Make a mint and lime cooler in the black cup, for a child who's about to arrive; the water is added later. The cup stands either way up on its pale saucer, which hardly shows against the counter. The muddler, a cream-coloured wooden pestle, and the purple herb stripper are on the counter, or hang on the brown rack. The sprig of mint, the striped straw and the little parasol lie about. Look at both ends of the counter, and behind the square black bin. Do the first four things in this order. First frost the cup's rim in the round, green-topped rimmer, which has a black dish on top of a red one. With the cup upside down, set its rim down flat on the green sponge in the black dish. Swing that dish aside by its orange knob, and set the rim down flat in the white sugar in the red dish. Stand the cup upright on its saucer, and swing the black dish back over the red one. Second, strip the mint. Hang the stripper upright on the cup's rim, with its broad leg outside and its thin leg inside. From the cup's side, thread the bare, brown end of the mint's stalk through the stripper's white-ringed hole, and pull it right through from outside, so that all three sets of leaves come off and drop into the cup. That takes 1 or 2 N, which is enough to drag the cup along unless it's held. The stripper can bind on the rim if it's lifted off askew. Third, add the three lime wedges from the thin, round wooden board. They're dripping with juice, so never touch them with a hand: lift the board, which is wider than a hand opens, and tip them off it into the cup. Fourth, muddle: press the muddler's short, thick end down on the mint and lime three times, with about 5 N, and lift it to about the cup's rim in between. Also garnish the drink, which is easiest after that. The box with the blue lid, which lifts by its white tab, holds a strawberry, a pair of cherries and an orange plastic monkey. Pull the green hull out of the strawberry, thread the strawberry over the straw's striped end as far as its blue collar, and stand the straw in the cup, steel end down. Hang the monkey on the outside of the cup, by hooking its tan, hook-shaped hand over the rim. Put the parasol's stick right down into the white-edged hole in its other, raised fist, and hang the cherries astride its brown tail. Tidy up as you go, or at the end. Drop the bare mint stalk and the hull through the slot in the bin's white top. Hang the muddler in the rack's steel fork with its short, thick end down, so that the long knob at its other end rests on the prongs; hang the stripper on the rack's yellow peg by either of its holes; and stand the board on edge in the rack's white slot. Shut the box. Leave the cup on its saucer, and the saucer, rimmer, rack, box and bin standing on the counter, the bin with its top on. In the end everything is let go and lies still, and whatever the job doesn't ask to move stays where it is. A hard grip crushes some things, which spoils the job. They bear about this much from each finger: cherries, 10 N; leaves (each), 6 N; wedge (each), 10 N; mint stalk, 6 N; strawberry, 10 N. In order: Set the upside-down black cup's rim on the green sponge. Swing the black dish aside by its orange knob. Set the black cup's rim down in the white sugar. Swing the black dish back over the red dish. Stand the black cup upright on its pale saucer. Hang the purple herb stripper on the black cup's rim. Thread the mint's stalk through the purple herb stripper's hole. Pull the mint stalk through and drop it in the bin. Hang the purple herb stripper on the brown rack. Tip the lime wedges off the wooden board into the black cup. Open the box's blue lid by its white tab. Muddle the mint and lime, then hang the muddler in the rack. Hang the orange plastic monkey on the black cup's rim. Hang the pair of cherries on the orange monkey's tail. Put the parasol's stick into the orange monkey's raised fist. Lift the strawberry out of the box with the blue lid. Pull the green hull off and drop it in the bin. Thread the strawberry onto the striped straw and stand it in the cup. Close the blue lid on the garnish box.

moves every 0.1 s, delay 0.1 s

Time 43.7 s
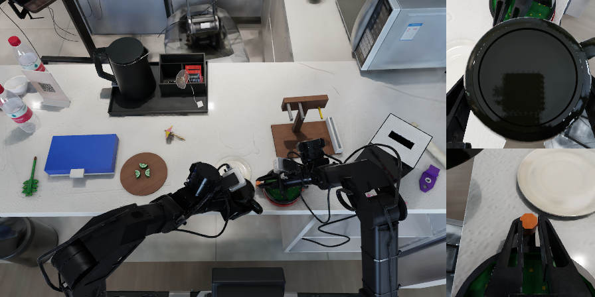C561 R520719340410544500502504600014 L508696324570562535544501410084

R503500501
R503500501
R503500501
R503500501
R503500500
R502500500
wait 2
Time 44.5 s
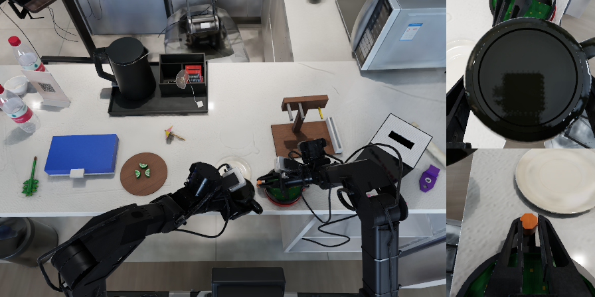C561 R521719340410544500502504600014 L508696324570562535544501410084

hold
R500500500500500500518
R500500500500500500518
R499499500501500501511
R497499499
R503496499
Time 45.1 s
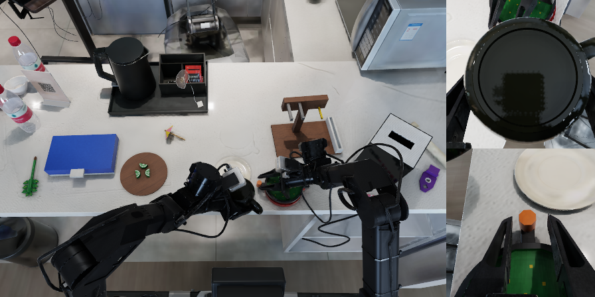C561 R521719340410544501504505600031 L508696324570562535544501410084

R509492500
R519487500 L513500508500500501490
R527484501 L525500517499500502490
R523487501 L525501516
R521491493501504500500 L527504514
